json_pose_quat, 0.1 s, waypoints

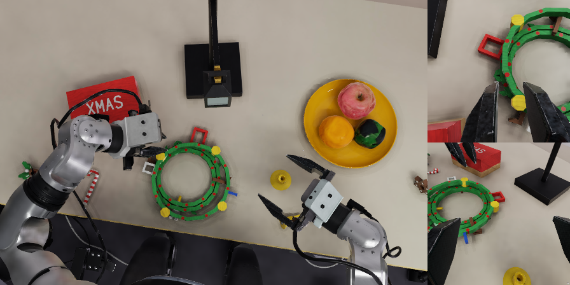R 263 -107 125, 44 87 -24, 90 -43 7, 82. L 294 115 83, 22 -63 -74, -95 -32 -2, 21. Camera 136 -17 828, 23 5 -97, 19 -98 0
{"right": {"position": [0.263, -0.107, 0.125], "rotation": [0.305, -0.657, -0.436, -0.535], "gripper": 0.082}, "left": {"position": [0.294, 0.115, 0.083], "rotation": [0.204, 0.756, -0.547, 0.296], "gripper": 0.021}}

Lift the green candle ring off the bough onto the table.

{"left": {"position": [0.298, 0.104, 0.076], "rotation": [0.170, 0.772, -0.561, 0.247], "gripper": 0.020}}
